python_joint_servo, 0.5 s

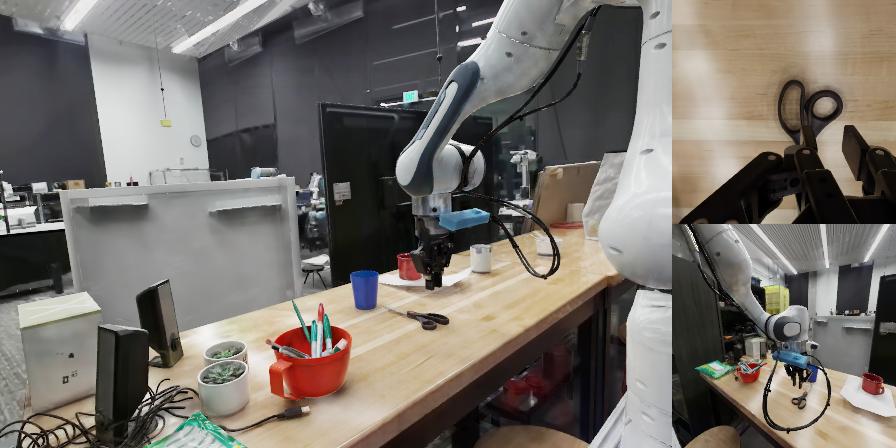R joints -8 -3 -12 -141 -1 139 -17, 445 -172 108, -1 -2 -100, 5 100 -2, 27. Camera -40 539 361, 75 -65 -12, -66 -75 -6
arm.servo_j([-0.147, -0.052, -0.217, -2.455, -0.022, 2.431, -0.305])
arm.gripper.move(0.027)

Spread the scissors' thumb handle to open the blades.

arm.servo_j([-0.154, -0.008, -0.227, -2.435, 0.020, 2.458, -0.356])
